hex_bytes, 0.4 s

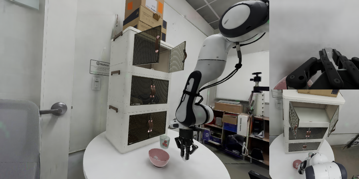R 319 383 617, 2 100 -2, 55 -3 -83, 21. Camera 442, 0 2 100, 100 -7 0

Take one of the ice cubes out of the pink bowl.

81180A8A9800800800FFC
